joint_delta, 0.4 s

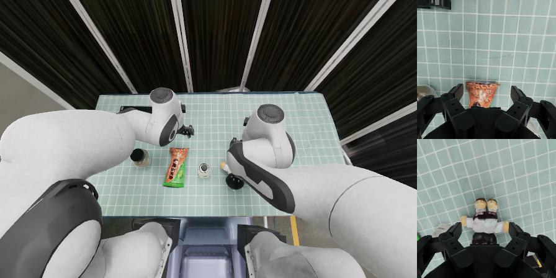R joints 15 -11 2 -155 1 144 -18, 384 -134 163, 0 0 -100, -19 -98 0, 85. L joints 16 4 -25 -146 3 150 -62, 455 172 120, 1 -1 -100, 9 -100 1, 85. Camera 142 10 876, 38 3 -93, 7 -100 0

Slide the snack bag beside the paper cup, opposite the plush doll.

R500500500500500500500499 L503432499510448420560501
